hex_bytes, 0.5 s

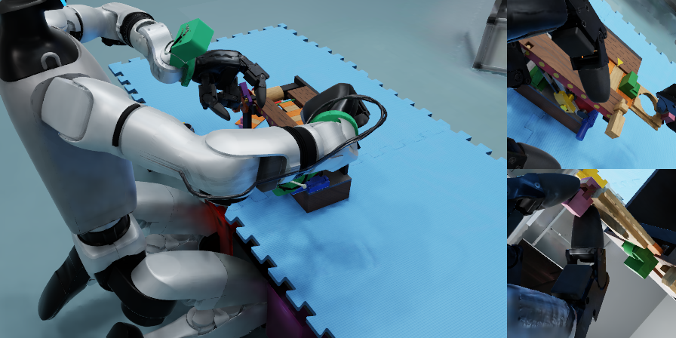R 147 475 660, 59 75 30, -35 -10 93, 11, tips 8 78 123, 5 98 117, -42 46 51. L -16 436 720, 42 48 -77, -91 15 -40, 52, tips -8 -56 130, -9 -117 125, -46 -48 60. Camera 655, 0 62 79, 100 0 0

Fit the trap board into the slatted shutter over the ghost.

81489A7FA8067F57FEFFF800800800800800800800800800800800800800800800672800800800800800800800800800
